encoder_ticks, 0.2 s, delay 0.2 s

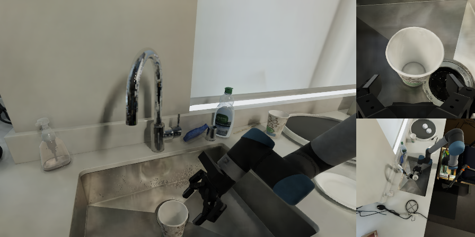R joints -171 -65 127 -164 -50 -71, 452 366 -56, 6 65 -75, 100 -9 0, 85. Camera 139 553 399, 84 -36 -41, -37 -93 4
104,1314,3490,177,1474,1238,85

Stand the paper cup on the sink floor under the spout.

142,1387,3462,101,1464,1285,85
